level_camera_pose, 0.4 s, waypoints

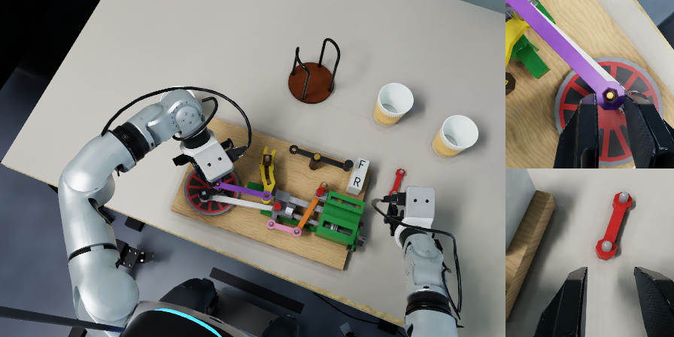R 289 896 236, 5 67 74, 100 -1 -6, 28. L -69 840 269, 26 86 -44, -85 -1 -53, 17. Camera 944, 0 94 33, 100 0 0
R572724309505567574600499494028 L483710317526586456415499447017

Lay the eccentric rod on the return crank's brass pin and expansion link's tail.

L483713317527586456415499447000
